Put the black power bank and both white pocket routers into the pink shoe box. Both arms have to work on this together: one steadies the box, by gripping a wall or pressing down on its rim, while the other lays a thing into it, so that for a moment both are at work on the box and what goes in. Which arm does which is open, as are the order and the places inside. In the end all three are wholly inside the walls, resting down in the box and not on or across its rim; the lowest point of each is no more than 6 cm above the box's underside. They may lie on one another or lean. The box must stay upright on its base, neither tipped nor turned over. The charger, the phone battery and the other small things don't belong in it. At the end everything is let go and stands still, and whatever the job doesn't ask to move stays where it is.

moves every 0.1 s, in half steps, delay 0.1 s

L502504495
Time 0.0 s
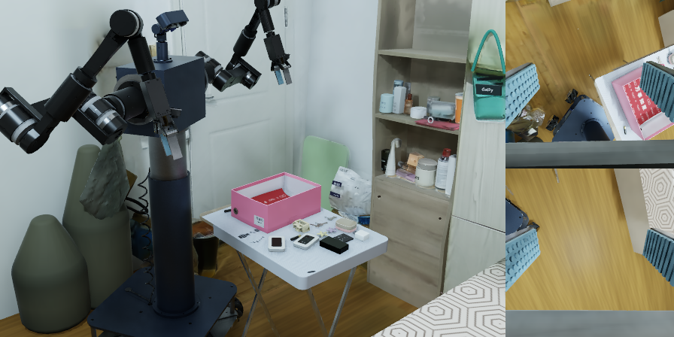C520 R446619583527595488532479408086 L534618812530595488528480406086

R497504499 L512518487501494504500
R497504499 L524534467501488508500
L532554449502484512500
L532576432503484514500
L526598417502484516500
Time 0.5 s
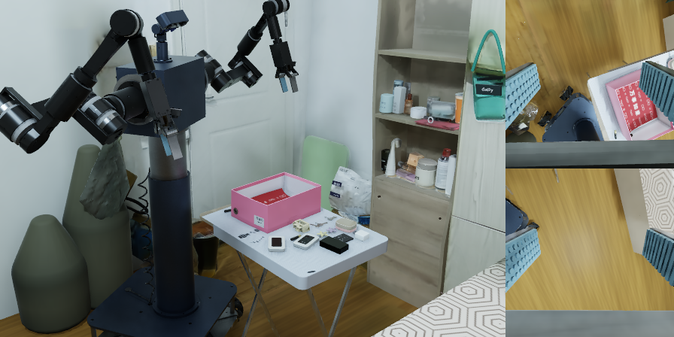C520 R446619583527595488532479408086 L540629799524597491539482410086

L515620404503482520500
L499634396501482521500
L476648391498484524500
L457648397498484524500
L438644404499486526500
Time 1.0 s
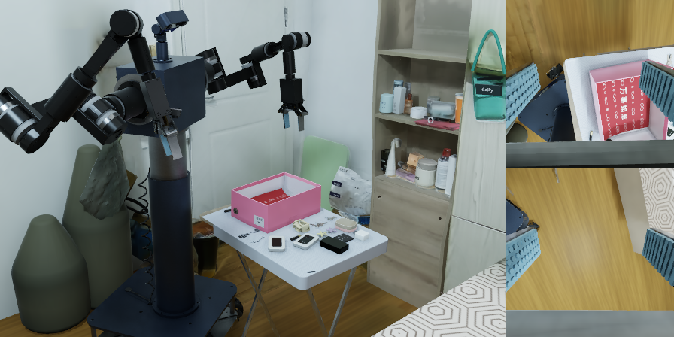C520 R446619583527595488532479408086 L537664770505600492557491418086

L427628414497488525500
L429606431497488520500
L440578450499490515500
L462546472500494511500
L486518492
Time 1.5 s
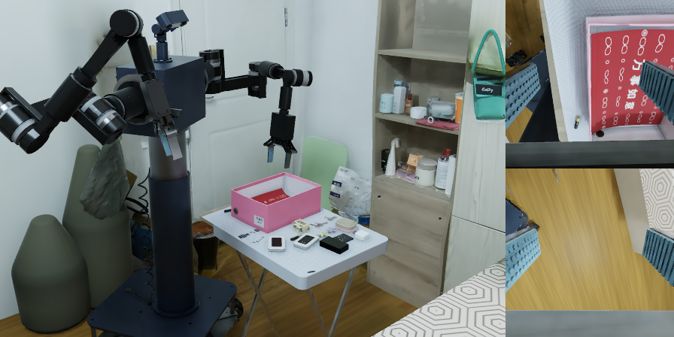C520 R446619583527595488532479408086 L521689752489599489565499424086

L500504504
L503502507
L503502507
L502502506
L504500505
L501500504
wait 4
L502522499
L501562497
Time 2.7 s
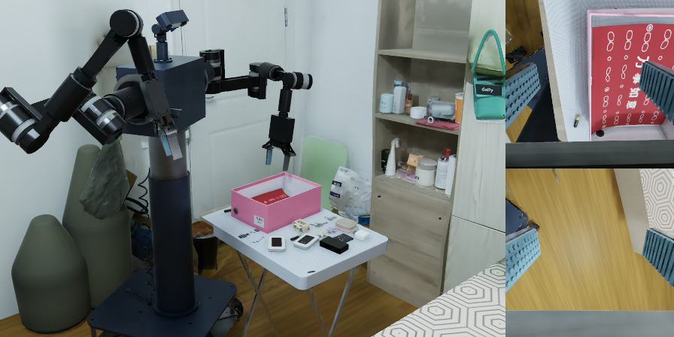C520 R446619583527595488532479408086 L521691753489599490566500425086

L497570499
L496536501
L498508501
hold
hold
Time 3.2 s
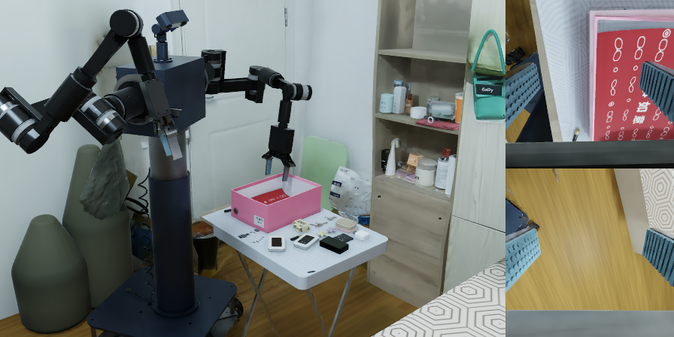C520 R446619583527595488532479408086 L521700753488599490566500425086

hold
L500500500500502500460
L500500500500502500460
L500500500500500500460
L500500500500500500460
L500500500500500500462
L500500500500500500477
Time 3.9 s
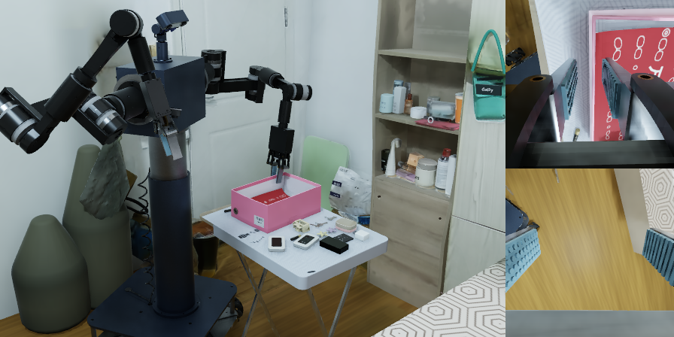C520 R446619583527595488532479408086 L521700753488599490566500425005

L500500500500500500495
hold
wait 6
R506500500
R521500499500496500500
R544502496501492502500
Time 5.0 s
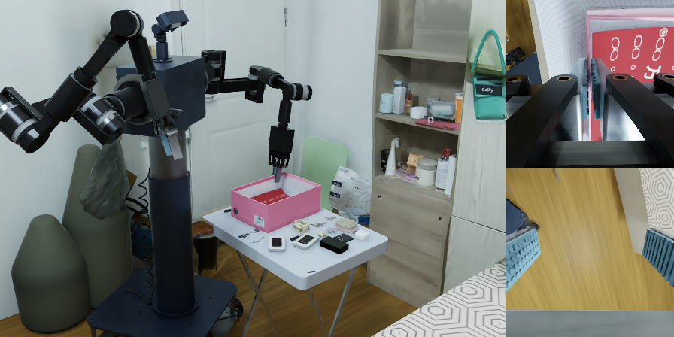C520 R448619583527595488533479408086 L521700753488599489566500425003

R566506499500490504500
R586514502500488504500
R603524506500486504500
R621538514502482506500
R636554526502480506500
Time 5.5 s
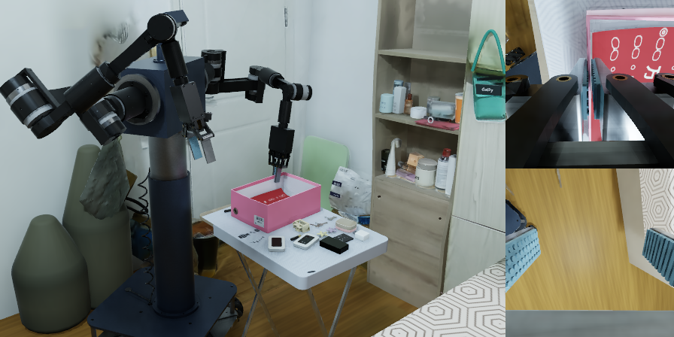C520 R473624584525596492546481413086 L521700753488599489566500425003

R643576538504478505500
R647596555506476504500
R645616571507478506500
R638636589507476506500
R625648604508476505500
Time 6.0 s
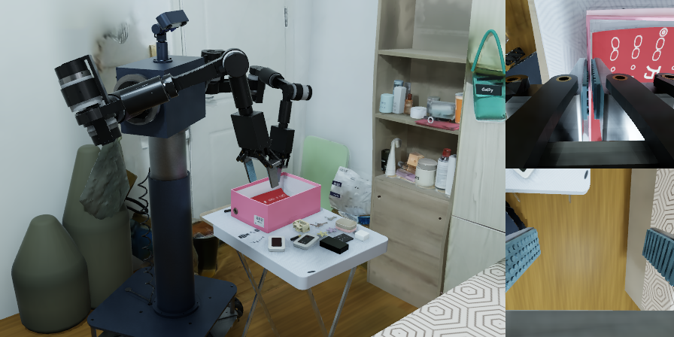C520 R512650599522597502564487424086 L521700753488599489566500425003

R607656618510478505500
R589658627511480502500
R568654635511480502500
R552646637511482502500
R534630628511486500500
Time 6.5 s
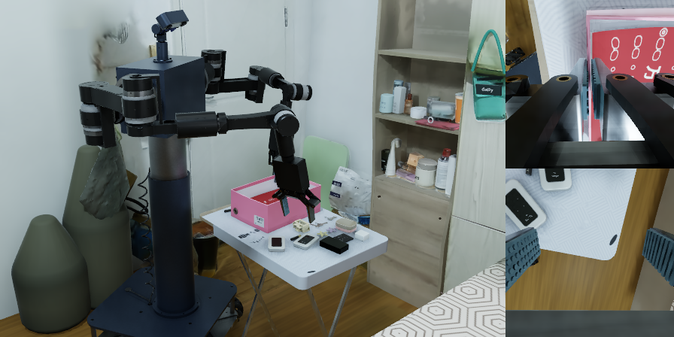C520 R535691632519597516577495436086 L521700753488599489566500425003

R518610615511488500500
R509588597509490501500
R504562573506494500500
R499536543
R499512515
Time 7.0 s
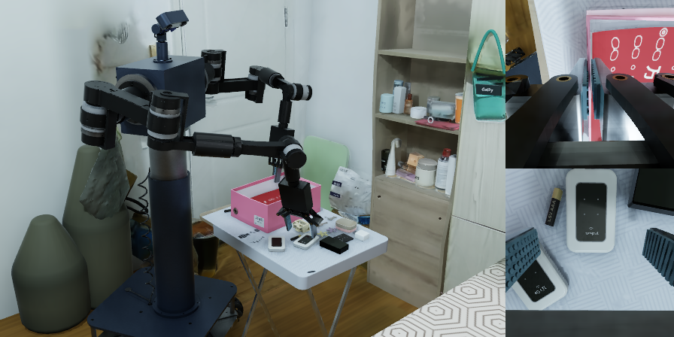C520 R538711655517596524582499442086 L521700753488599489566500425003

R500502504
hold
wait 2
R502508493502500499490
R503516486503500501490
R501520491501500502492
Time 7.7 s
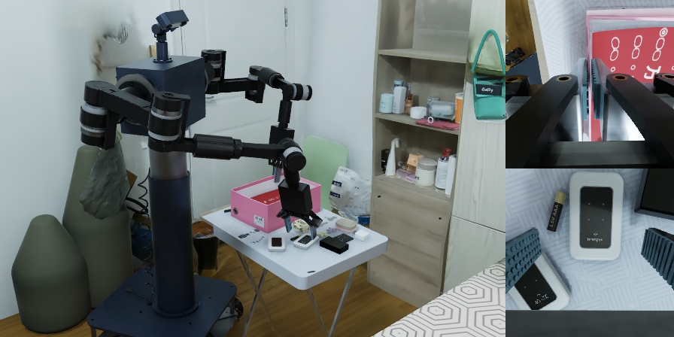C520 R539713653518595524581500442075 L521700753488599489566500425003

R500520500
R499520503
R498520501
R498516501
R500514500
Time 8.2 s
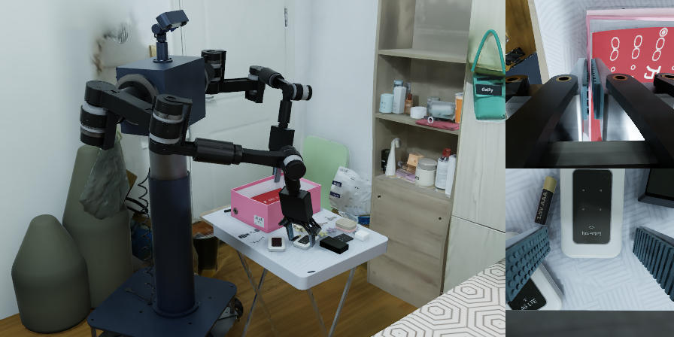C520 R538718653517595525581500442073 L521700753488599489566500425003

R500508500500500500460
R500502500500500500460
R500500500500500500460
R500500500500500500460
R500500500500500500460
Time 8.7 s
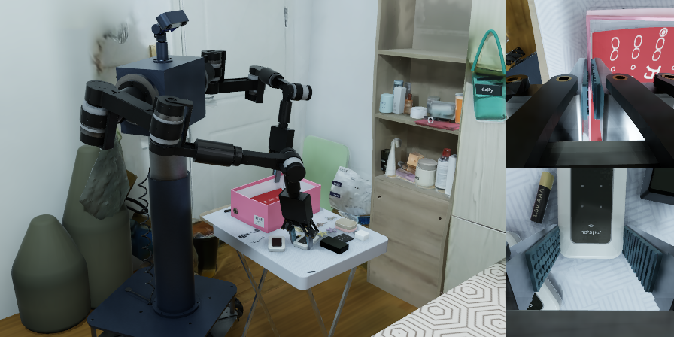C520 R538719653517595524581500442054 L521700753488599489566500425003

R501500502500500500460
R500472504
R498444505
R495424526
R492414541
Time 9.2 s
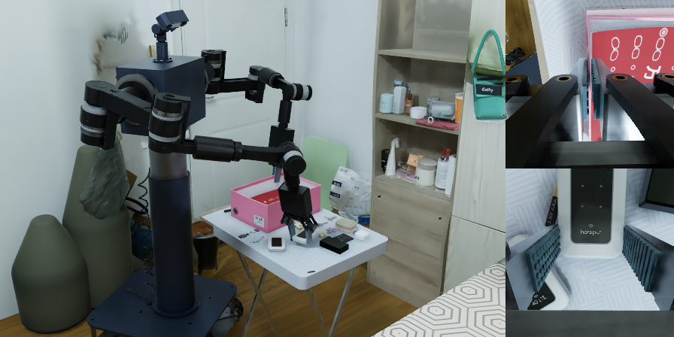C520 R537710655517595524581501441054 L521700753488599489566500425003

R488422564
R483434579499496498490
R481438584
R482438582
R482440584
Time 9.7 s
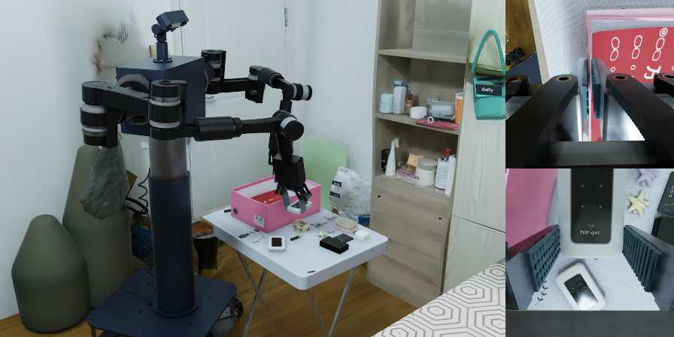C520 R533692676517595525582500442054 L521700753488599489566500425003

R481440586500496500490
R479440587
R479438587
R481440584
R482442582
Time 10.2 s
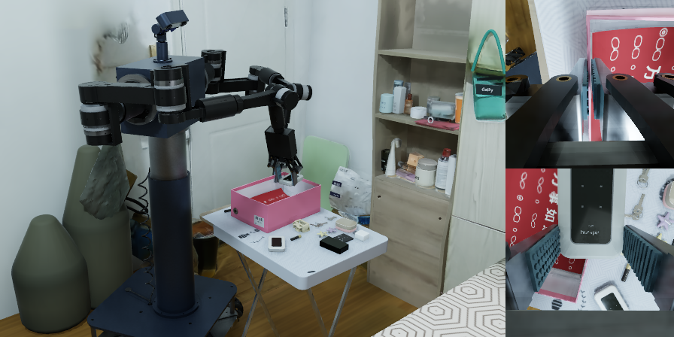C520 R527676699517595525583500444054 L521700753488599489566500425003

R484454566
R490468547500496500490
R496482523
R498496507
hold
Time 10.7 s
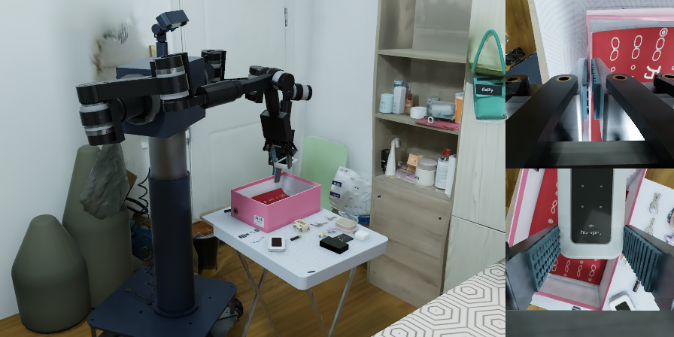C520 R524669709516595525584501445054 L521700753488599489566500425003

hold
R504526505
R509590518500502500490
R505656535
R488684552
R474666555
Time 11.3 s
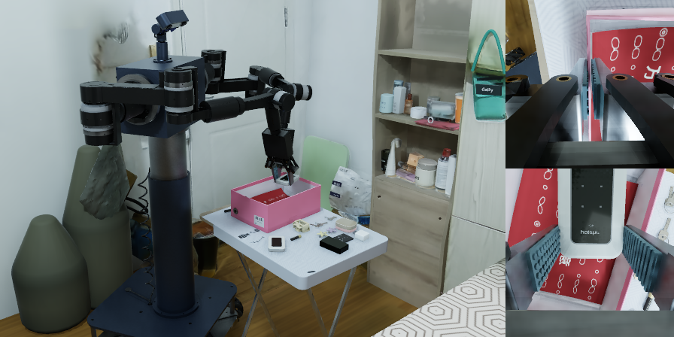C520 R526696715517595524583499444054 L521700753488599489566500425003

R472608545
R483544522
R496508506
hold
hold
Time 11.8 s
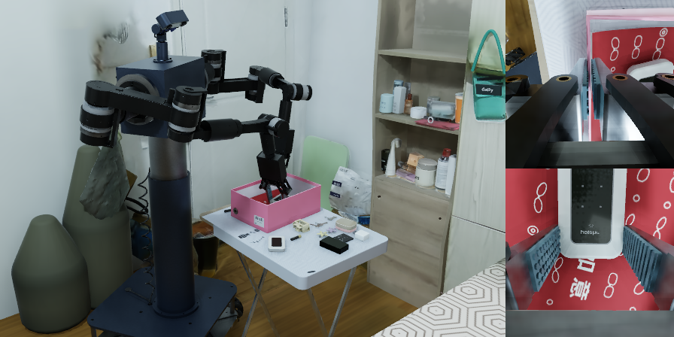C520 R522710721516596525583501445054 L521700753488599489566500425003

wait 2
R502506499
R501514497499500498490
R500514500
R500510500
R500506500
R498506501
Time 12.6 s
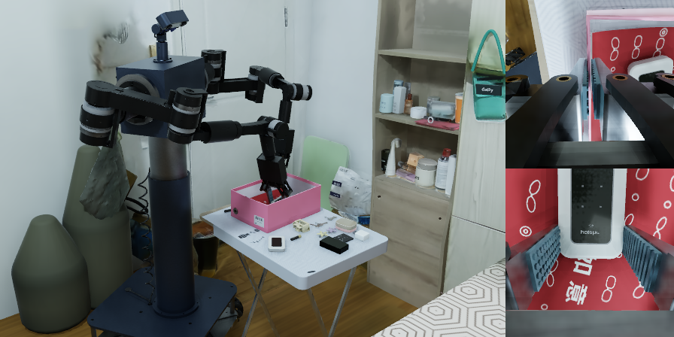C520 R522712721517595525583499444054 L521700753488599489566500425003

R500504500500500500519
R500500500500500500519
R500500500500500500518
R500500500500500500509
hold
